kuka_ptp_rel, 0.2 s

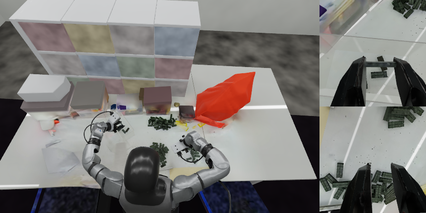R joints -70 -76 73 -10 10 1 59, 264 -153 96, 5 26 -96, 83 52 19, 23. L joints -53 63 -38 33 -40 22 -48, 388 219 94, 54 -53 -65, -69 -72 1, 32. Camera -110 -48 1073, 55 3 -83, 7 -100 1

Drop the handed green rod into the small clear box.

R: PTP_REL {A1 2.80, A2 -1.73, A3 2.35, A4 -3.90, A5 -2.41, A6 9.35, A7 -0.11}
R: GRIP(24.1)
L: GRIP(0.0)
